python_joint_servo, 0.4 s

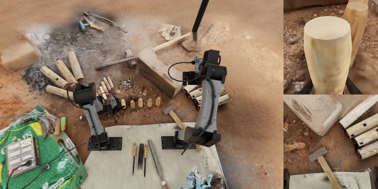R joints -14 76 98 -85 -5 -10, 268 -280 403, 45 -2 -89, -3 -100 0, 98. L joints 13 126 26 37 65 60, 287 139 53, 39 -84 -37, -91 -42 1, 30. Camera -158 -1 1064, 46 0 -89, -2 -100 0
right.servo_j([-0.236, 1.334, 1.708, -1.486, -0.087, -0.182])
right.gripper.move(0.098)
left.servo_j([0.225, 2.200, 0.459, 0.643, 1.138, 1.043])
left.gripper.move(0.030)

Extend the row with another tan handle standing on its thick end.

left.servo_j([0.221, 2.189, 0.460, 0.640, 1.182, 1.043])
left.gripper.move(0.015)
